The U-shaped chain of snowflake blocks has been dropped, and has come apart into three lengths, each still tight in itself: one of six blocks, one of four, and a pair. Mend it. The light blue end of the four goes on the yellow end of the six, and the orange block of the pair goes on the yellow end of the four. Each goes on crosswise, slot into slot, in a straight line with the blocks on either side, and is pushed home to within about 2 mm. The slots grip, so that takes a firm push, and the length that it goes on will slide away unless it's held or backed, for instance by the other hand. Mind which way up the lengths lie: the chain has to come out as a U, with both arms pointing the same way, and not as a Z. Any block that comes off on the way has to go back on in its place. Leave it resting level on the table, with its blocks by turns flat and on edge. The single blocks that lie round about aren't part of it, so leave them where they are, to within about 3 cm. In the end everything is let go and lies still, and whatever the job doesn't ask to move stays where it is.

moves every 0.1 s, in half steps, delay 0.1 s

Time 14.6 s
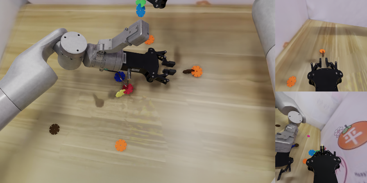C566 R466626360407525528511446584001e535596264 L483668326583555500505492400016e375612272

R515494506497502501499 L512508500510512506500
R515494506496502500499 L513508498513514505500
R515492506 L513508498513512505500
R510494506 L509506496507508504500
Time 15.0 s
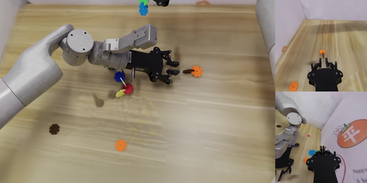C566 R468625361407526527511448585001e535595264 L486670326581558498497501400016e377610274

R507496504 L504502498
R503496502e507492500
R503496502
R504498500
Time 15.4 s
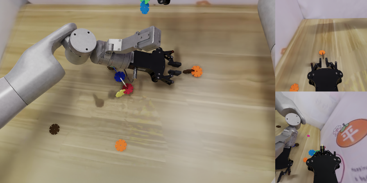C566 R469625361407526528511449585001e536594264 L486670326581559497495503400016e378610275

hold
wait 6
L510510499507488500500
L522518499514474499500
L528522488508484498500
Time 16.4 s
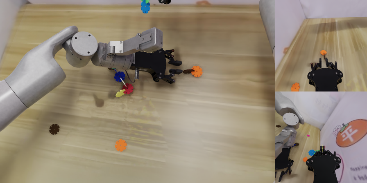C566 R469625361408526528511448585001e536594264 L488671327580559505501507400016e378611273

L527520490
L521514500
L515510502
L510504503
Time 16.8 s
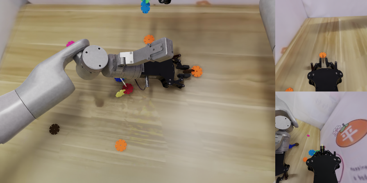C566 R469625361408526528511448585001e536594264 L492675326580559510505509401016e381614270

R500502500 L506502501
L504500500500500500483
Re508490502 L503500499500500500483
Re508488502 L502500501500500500491
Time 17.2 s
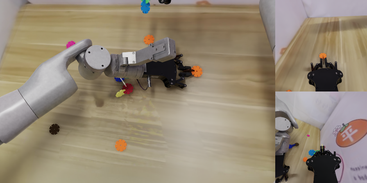C566 R469625361407525528512449585001e536593264 L493676326580559510505509401005e382614271

hold
R502498504 L502494501
L501488498
L503474499
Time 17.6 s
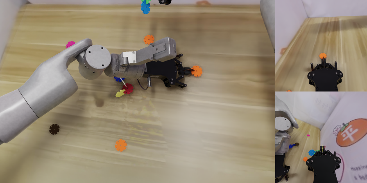C566 R470625361408526528512449585001e537592265 L493675326580559510505509401001e382613271

L499466502e481488512
R489502498504500500499 L494462503490488494500e476496502
R481506496507500500499 L486468504479480488500
R485508494 L491482499484486491500
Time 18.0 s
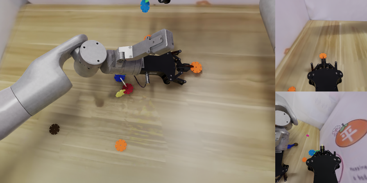C566 R468625362408525529512447584001e537592265 L493669326581557510510503401001e379613272

R489508496503498499499 L487488499490490494500
R488508497 L486486501491492495500
R486510496503500499499 L482490503491492495500
R488508497 L486490501493492496500
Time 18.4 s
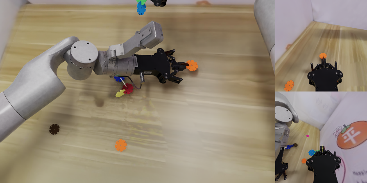C566 R466626361408525529512445583001e536593264 L490666326583554512517495402001e375614269

R489506496502498501499 L487490499493492496500
R489506498504498500499 L488490500493494496500
R489508498 L488490500493494496500
R492506498 L490492501495494497500
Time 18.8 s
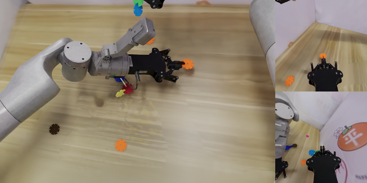C566 R464627361407524529511443581001e536594264 L487664326584553513522489403001e373615267

R495504497 L494498499
R497504498 L498498499
R498504499
hold
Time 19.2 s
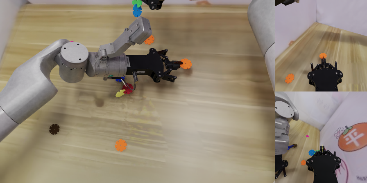C566 R463627361407524529511443581001e536594264 L486664326584552514523488404001e371616266

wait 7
R483506497504500500499 L476490502488490493499
R468514495509500501499 L452478502478480487499
R455518490511496502499 L437478505474476485500
R456518493511496502499 L441476503472476484500
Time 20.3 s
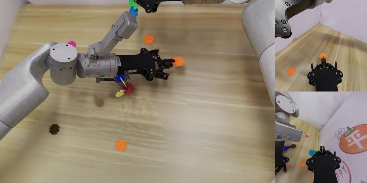C566 R460629361407523530511439579001e534596264 L480660327586548516531476408001e367617262

R457516494509498501499 L438480503472474484500
R458518492509498501499 L438480503474474485500
R457516491511498502499 L436484502474476485500
R456516493511498502499 L437482505472476484500
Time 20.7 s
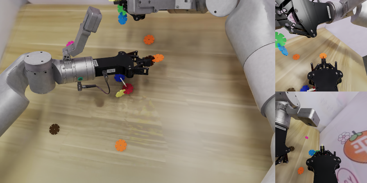C566 R451633360407520531510433574001e531598265 L468656327588542523542454422001e360620252

R458518492509498501499 L436484507471474486500
R458518492509498501499 L437484505474474485500
R458516492509498501499 L438486503474476485500
R457516494509498501499 L437488505471476486500
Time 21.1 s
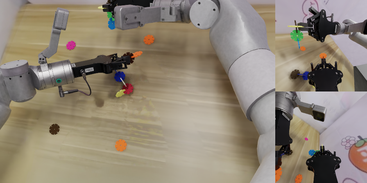C566 R443637358407518531509428569001e527601265 L456652329587537531548435441001e355621242

R457516494511498502499 L436486507474476485500
R458516492511498502499 L436486507474474485500
R457516491509498501499 L436488507471474486500e511512449
R458516492509498501499 L438486508472476484500e515512453
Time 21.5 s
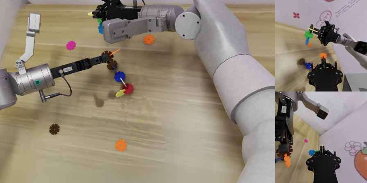C566 R435640357406515532509423563001e522603266 L442649330585535539549420465001e354623233

R457516491510498503499 L438484508475474483500
R458516492510498503499 L437488509474474485500
R457516491509498501499 L438488508472476484500
R458514492509498501499 L437488512472476484500e495498476
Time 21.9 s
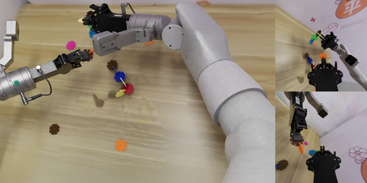C566 R427643356406512532509419557001e517605266 L430646332581534547543410491001e357624224

R457514491509498501499 L437488512474474485500e487494479
R457516491509498501499 L436492511475474488500
R457514491511498502499 L436490511474476485500
R459512490509498501499 L442492512476478486500
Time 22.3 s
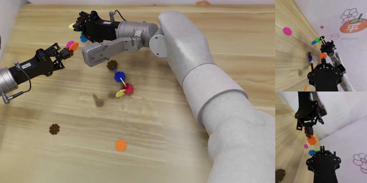C566 R419646354406510531508415551001e511607267 L417644334576535554532407516001e356624220

R472508493 L462496510485484494500
R480504495 L470496508488488493500
R482504494 L472496509486488492500
R481504493 L469500510487488495500
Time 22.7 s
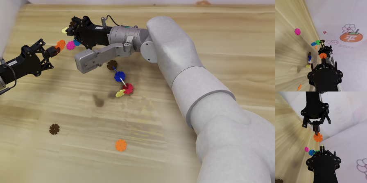C566 R413648353405509531508413549001e507607268 L409642336573537558522407531001e355624219

R483504493 L477498508491490495500
R486502496 L480498507493492496500
R490502497 L486500508490492494500
R491500495 L487502511488490493500
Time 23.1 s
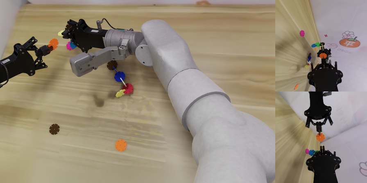C566 R410649352405509531508413549001e505608268 L405642337570538560517409539001e355623219

R491498492 L487502514488488493500
R491498492 L489502512488488493500e529514505
R496500495 L493500508491492495500e535516504
L499494506498496496500
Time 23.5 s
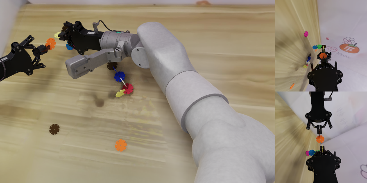C566 R408648350405509531508413549001e505609267 L402643339567541561510413548001e357624220

L500496504
L501498503
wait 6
L501500505
L502500508
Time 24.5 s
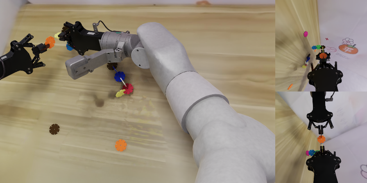C566 R408648350405509531508413549001e506609267 L402642339567541562508413548001e359625220

L505502507
L508506507e525510508
L506506506e530512508
L503500506
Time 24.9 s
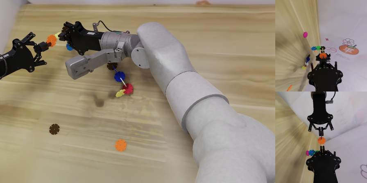C566 R408648350405509531508413549001e506609267 L403643341567541562509413548001e361626222

L500502504
L501502503
L503504502e520506505
L502504504e525508505
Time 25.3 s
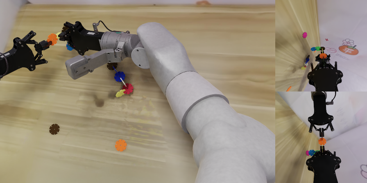C566 R408649350405509531508413549001e506609267 L403643342567541562508413548001e363627223

hold
hold
hold
hold
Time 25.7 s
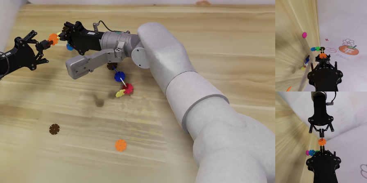C566 R408649351405509531508413549001e506609267 L404643342567541562508413548001e366628223

L501502503
L504504505
L506504506
L504504505
L502502504e517504503
Le517504503
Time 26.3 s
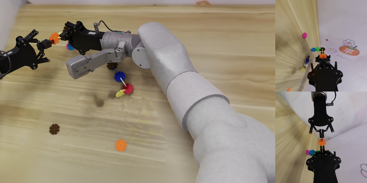C566 R409649351406509531508413549001e506609267 L404644343567541562509413548001e367628224

R497498498 L502500501
R497498498 L499500497
R497498498
R497498498
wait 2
L501500498500500500514
L500500500500500500514
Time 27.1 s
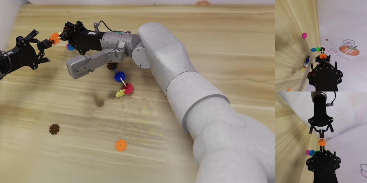C566 R409649351405509531508413549001e506609267 L404644343567541562508413548002e369628225

L498498499500500500512
R504504505
R504504505 L494496494e511502497
R504504505 L490494490e510502494
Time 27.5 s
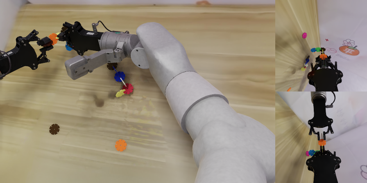C566 R408648350405509530508413549001e505609267 L404644343567541562508413548014e369628224

R503502502 L484486484
R503502502 L477484480
R504500498488504509499 L478488482511502509500
R506502494472508516499 L485494486520504517500
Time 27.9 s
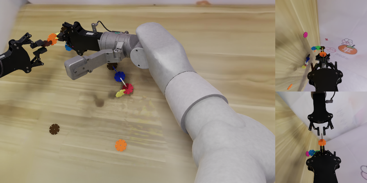C566 R408648350405508531509414550001e505609266 L400642340567540562509412547014e369628221

R506504485466508519499 L488496481523504520500
R509502480467508520499 L486494476523504520500
R512504479467510520499 L488496472524504519500
R512504479466510519499 L489500471526504520500
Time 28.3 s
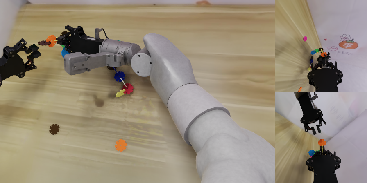C566 R408647347406502534523430567001e507613262 L397641336563539567524408531014e369628215

R512504479466508519499e522516471 L493502468524506519500e471482446
R512502479467508520499 L493502468524506519500e453474442
R509506477466506519499 L495510465522506522500
R509506477466508519499 L501508466521506519500
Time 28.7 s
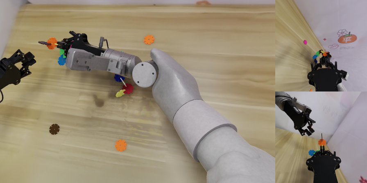C566 R409647342408496539536453580001e510617255 L395641331560535572538408513014e365625205

R512502479466508519499 L503506467523506520500e471472451
R511502477466508519499 L503508467523506520500e465468452
R512504479466508519499 L505512464523506520500
R510504478467508520499 L504512465521506519500
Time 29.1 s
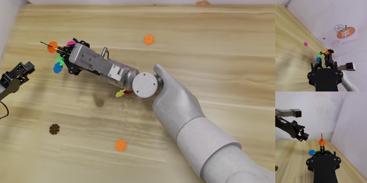C566 R410646338411493545546480587001e513620248 L395642325557530576551414495014e361620196

R510504478467508520499 L506512466521506519500
R509504477465508521499 L507510467523506520500
R510504478465508521499 L510510467523506520500
R510502478466508519499 L511510469524506519500
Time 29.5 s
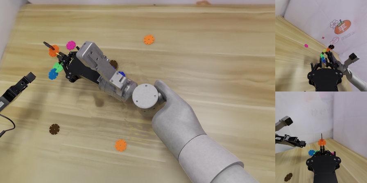C566 R411646333415491552551508586001e514623241 L395643319555525579563425479014e358614188

R512504479466508519499 L511512469522506518500
R510502478466508519499 L511516469521506519500
R510504478466508519499 L514514469521506519500
R510502478467506520499 L515514470521506519500
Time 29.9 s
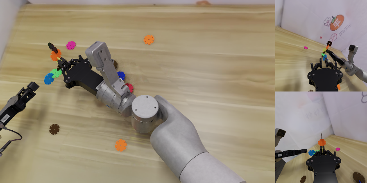C566 R412645329419493558552536577001e516625233 L397645313555518581572440464014e357611184

R510504478466508519499 L516514472521506519500
R512504479466508519499e494510450 L520514474524504519500
R510504476466508519499e492508449 L522514478524504519500
R508504479468508519499 L523514481520504517500
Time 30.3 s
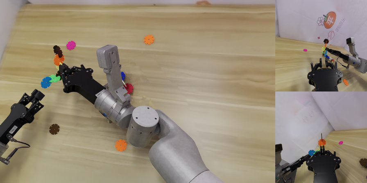C566 R413645325423496563548561563001e516627225 L400647308556512582578459453014e358609181

R504502486481504512499 L516508488513504510500
R506502490484504512499 L515508495509504508500
R507502492482504511499 L514506499511502509500
R504502489481504510499 L517504503513502510500
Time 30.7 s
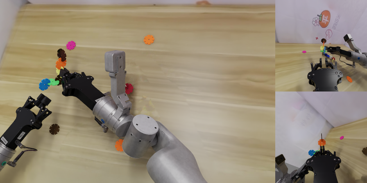C566 R414645322425498566544574551001e515627219 L403649306557509582580472447014e360610181

R505500491483504509499 L515502502511502509500
R505502491479504513499 L512500507515504511500
R505502491472506516499 L511502509519504516500
R504502493480504511499 L508500509515502511500
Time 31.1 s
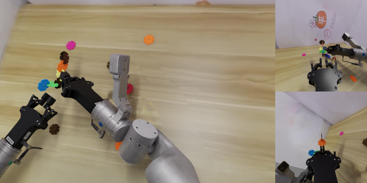C566 R414645320427502569538584538001e514627215 L406649307558505581581484443014e361611182

R503500495493502505499 L504500505505500503500
R504502500
R503502502
R502502504
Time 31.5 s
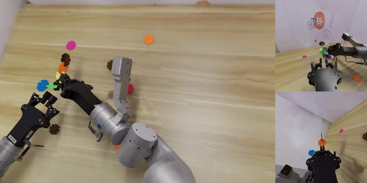C566 R415645319428503569535588532001e514628213 L407649307559504581581489442014e361613184

R503502502
R503502502
R503502502
R503502502
R502502501
R502502501
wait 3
L507500508498500499500
L512502516498500496500
L516500523
L517500526
L514498520
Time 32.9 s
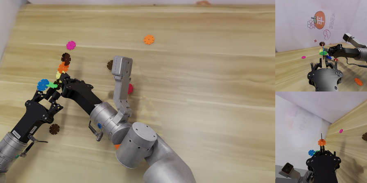C566 R415645319428503569535588532001e514628213 L409650311559504581581487442014e362615186

L511500513
L507502508
L503500506
hold
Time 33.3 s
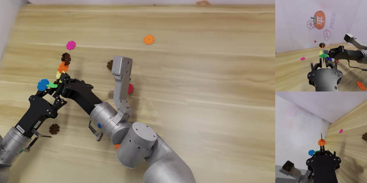C566 R415645319428503569535588532001e514628213 L411650313559503581581487442014e363616188

hold
L500500500500500500486
L502500501500500500486
L502500501500500500492
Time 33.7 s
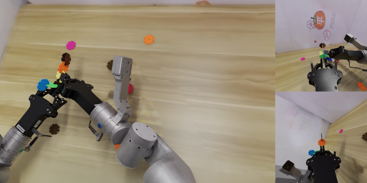C566 R415645319428503569535588532001e514628213 L411650314559503581581488442005e363617188

hold
R500502500500500500514
R501502498500500500514
R501500498500500500512
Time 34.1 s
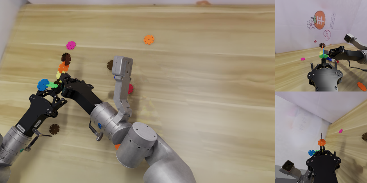C566 R415645319428504570535588532007e514628213 L411650314559503581581487442001e363617188

R502498497
R507498492 L496502500501498505500
R510498490 L493502500501496510500
R519498483 L487500502502494520500
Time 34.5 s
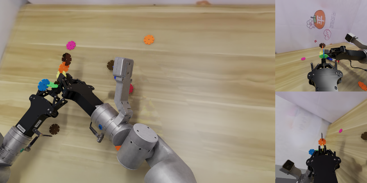C566 R415646318428504569535588532014e515627212 L411650314558505581581490443001e363616188

R527496477 L484500504503494527500
R524500479507488492500 L484500504503492530500
R514500485516474484500 L482500503503492530500
R519500490521470480500 L483498502505492528500
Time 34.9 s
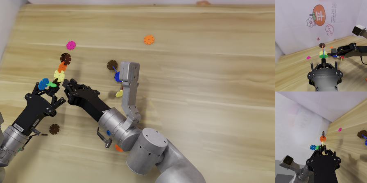C566 R419645314424504565536586537014e520625210 L408651315552514584584507447001e363615186

R524504491519470479500 L483498502503492530500
R526508492519470479500 L485500503503492530500
R526506494519470479500 L485500503505494528500
R529510498519470479500 L487500502505494528500
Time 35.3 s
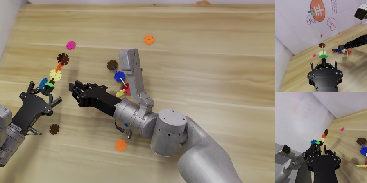C566 R423646312413507548537574556014e530621219 L404651316543522588583528452001e363613184

R528510500519470479500 L485500503503492530500
R528512504519470479500 L487500502502492529500
R526510506521470480500 L487500502503492527500
R527512509521470480500 L487498502505494528500
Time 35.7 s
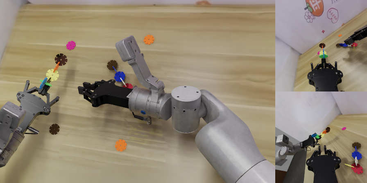C566 R428648311406515529532561573014e536616228 L401652317532528590578547458001e363612182

R527512509519470479500 L487500502505494528500
R526512511519472479500 L486500504505492528500
R525510512519472479500 L487500502502492529500
R523512511519470479500 L487500502503492527500
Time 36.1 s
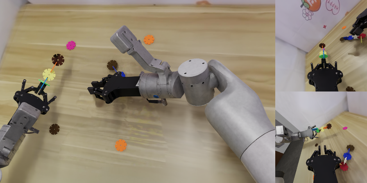C566 R433651311404526512523546586014e538611238 L397652318521531593568564463001e363612182

R524512514521470480500 L488498505505494528500
R524512514520470482500 L488500505505494528500
R521510512518470481500 L488498505505492528500
R520510514519470479500 L486500504503492530500
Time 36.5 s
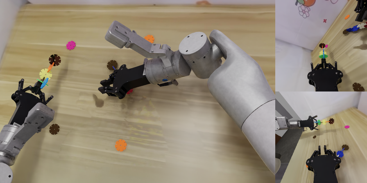C566 R439655313408539495508532594014e538606249 L394652318509532594554578469001e364613183

R518510513520470482500 L488502505503494530500
R518512513520470482500 L486502504505494528500
R518514513520470482500 L486502504505492528500
R516514512520470482500 L486502504502492529500
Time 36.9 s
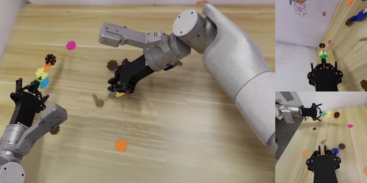C566 R443658314417553482491519598014e535602258 L391652319496529596537589474001e364614185

R516516512518470481500 L488502505502494529500
R515518511518470481500e484460548 L488502505505494528500
R511516509517472482500e486458545 L488504505504494525500
R509510508513482486500 L494504503502496517500
